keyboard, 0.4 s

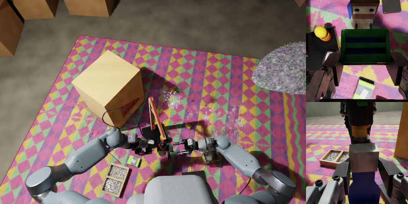R 85 1191 328, -97 22 -2, -2 1 100, 38. L -58 1205 324, 56 83 2, 5 -1 -100, 50. Camera 1476, -2 88 48, 100 2 0

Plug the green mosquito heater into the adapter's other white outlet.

R> x38 L> d7 r3 w1 e1 x42
